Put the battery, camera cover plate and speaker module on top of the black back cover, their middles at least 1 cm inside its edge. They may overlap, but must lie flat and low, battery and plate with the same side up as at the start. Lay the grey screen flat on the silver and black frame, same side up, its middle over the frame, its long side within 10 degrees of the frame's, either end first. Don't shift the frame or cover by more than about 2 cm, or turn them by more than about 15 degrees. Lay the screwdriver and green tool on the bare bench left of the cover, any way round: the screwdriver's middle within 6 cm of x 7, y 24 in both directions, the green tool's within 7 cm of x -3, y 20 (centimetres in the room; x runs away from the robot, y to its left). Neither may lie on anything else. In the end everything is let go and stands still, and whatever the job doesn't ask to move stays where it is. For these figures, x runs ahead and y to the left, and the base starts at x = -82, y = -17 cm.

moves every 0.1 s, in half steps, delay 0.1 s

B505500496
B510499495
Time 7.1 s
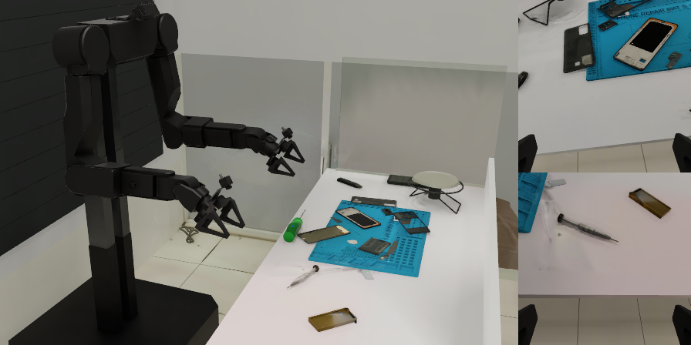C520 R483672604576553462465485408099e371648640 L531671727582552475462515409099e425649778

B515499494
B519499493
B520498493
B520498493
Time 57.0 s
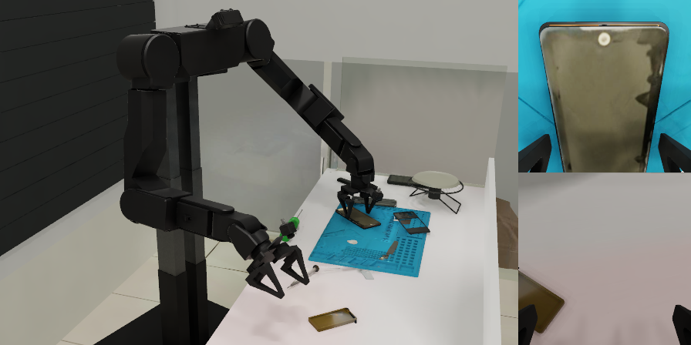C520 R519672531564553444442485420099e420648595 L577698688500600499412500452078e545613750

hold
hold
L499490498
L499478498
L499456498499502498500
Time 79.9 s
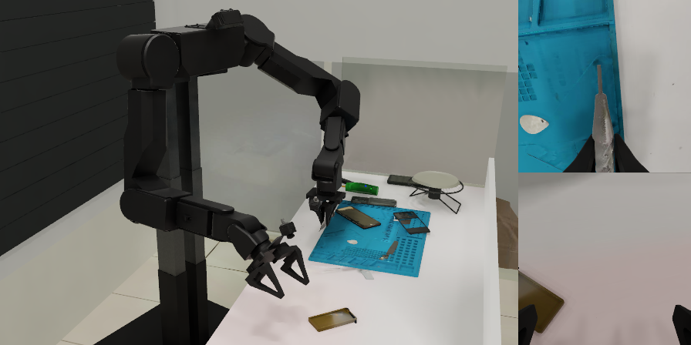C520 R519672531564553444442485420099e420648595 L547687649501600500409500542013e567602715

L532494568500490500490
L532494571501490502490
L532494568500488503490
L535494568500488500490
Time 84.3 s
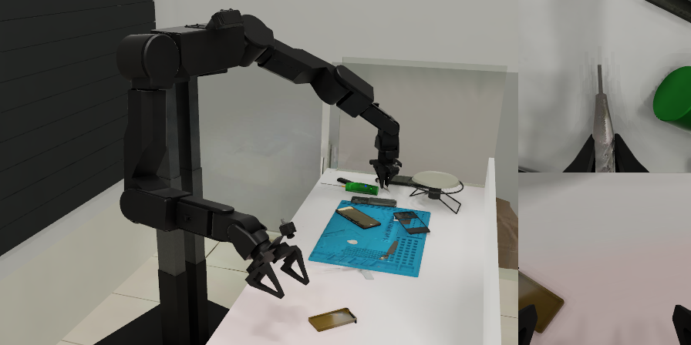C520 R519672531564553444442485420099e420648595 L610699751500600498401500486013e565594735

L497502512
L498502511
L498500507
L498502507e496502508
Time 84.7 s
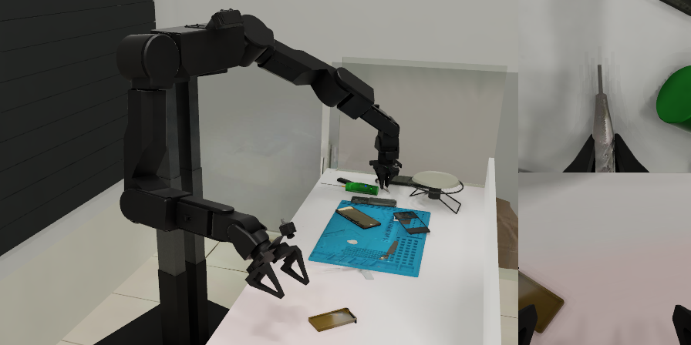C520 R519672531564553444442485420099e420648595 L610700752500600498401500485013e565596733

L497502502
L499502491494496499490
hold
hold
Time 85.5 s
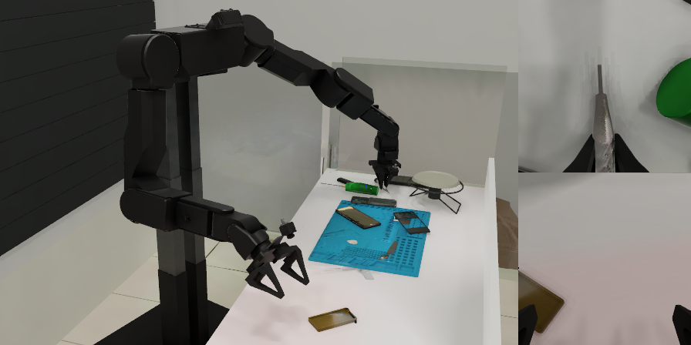C520 R519672531564553444442485420099e420648595 L610700753500600499401500485013e565596734

hold
hold
L500500503500500500514
L500500503500500500514
L500500503500500500512
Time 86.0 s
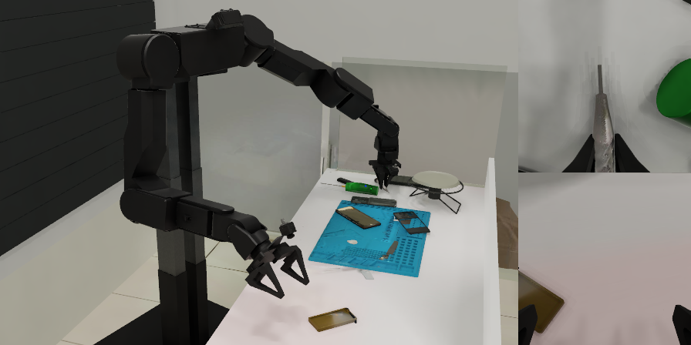C520 R519672531564553444442485420099e420648595 L610700753500600499401500485019e565596734

hold
hold
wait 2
L501494502
L500486500
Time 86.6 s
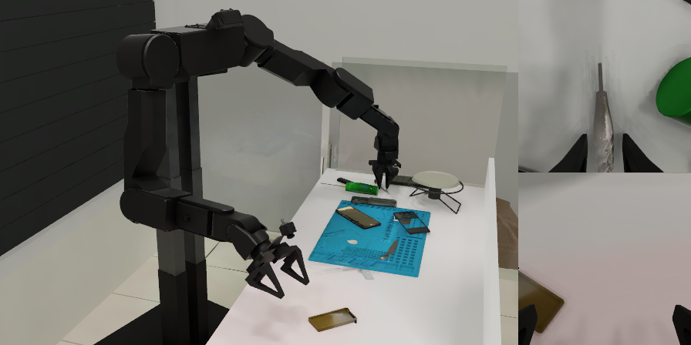C520 R519672531564553444442485420099e420648595 L610700753500600499401500485025e565596735

L502480499
L501480487
L499470481
L498456477
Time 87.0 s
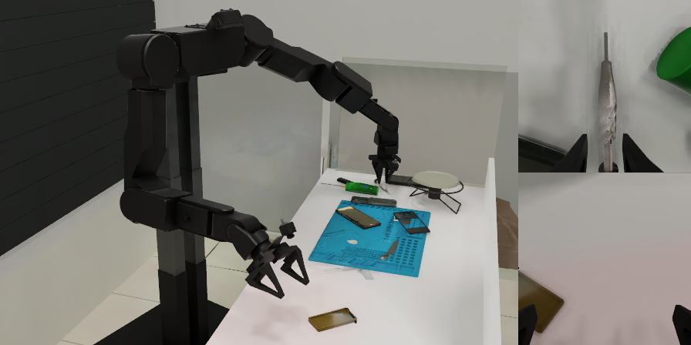C520 R519672531564553444442485420099e420648595 L610695756500600502401500484025e563590741

L492442486
L487442489
L479448485496504501500
L477454482496504501500
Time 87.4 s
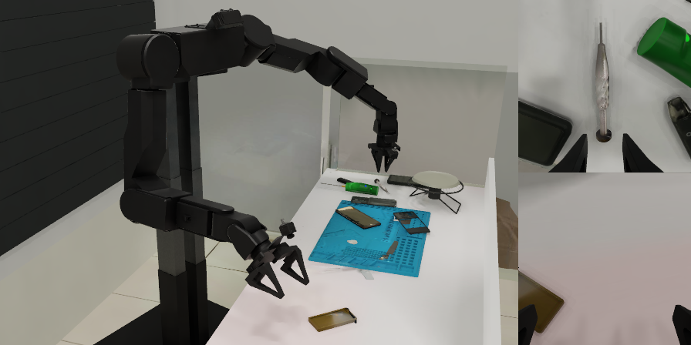C520 R519672531564553444442485420099e420648595 L608684757500600502401500483025e560580753

L480466483496506501500
L484478485496504501500
L491492481
L497500482
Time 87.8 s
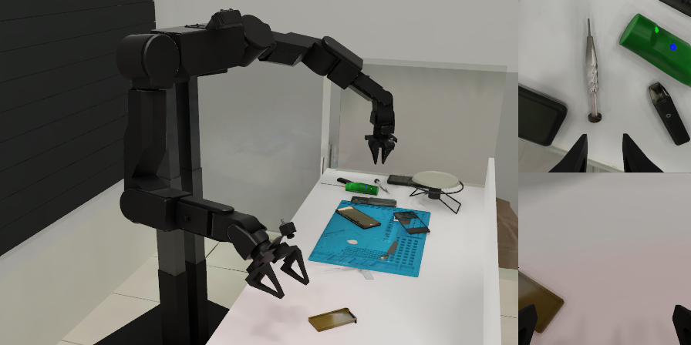C520 R519672531564553444442485420099e420648595 L605677757500600501401500484025e557573759

L499502486
L501502487
L501502487
L501502487
L501502487
L500502490
L501502492
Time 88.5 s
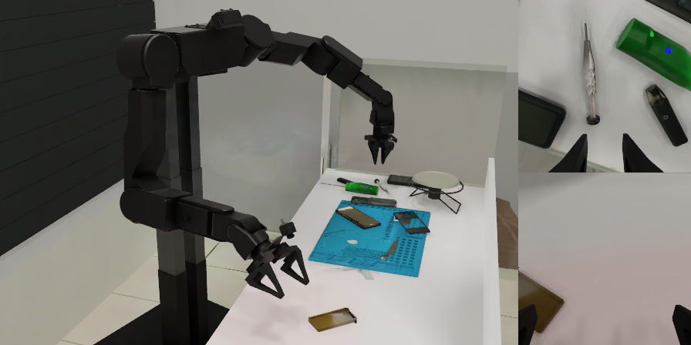C520 R519672531564553444442485420099e420648595 L605677756500600501401500485025e556573759

L501502494
hold
hold
hold
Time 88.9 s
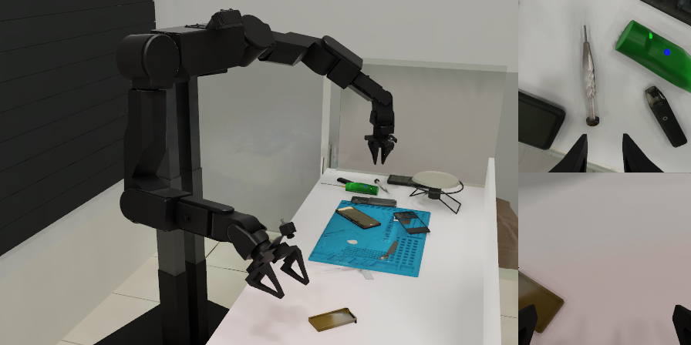C520 R519672531564553444442485420099e420648595 L605677756500600500401500485025e556573759

hold
hold
hold
hold
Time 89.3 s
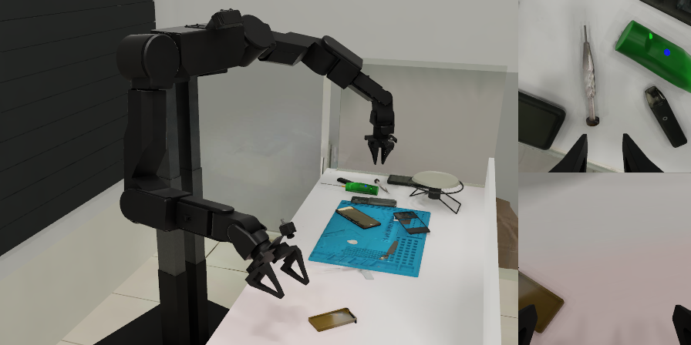C520 R519672531564553444442485420099e420648595 L605677756500600500401500485025e556573759

hold
hold
hold
hold
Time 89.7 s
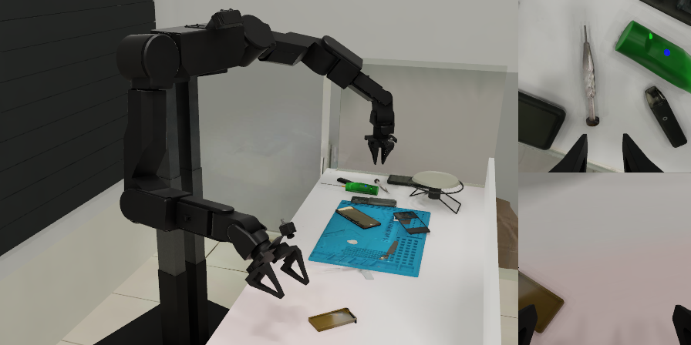C520 R519672531564553444442485420099e420648595 L605677756500600500401500485025e556573759

done
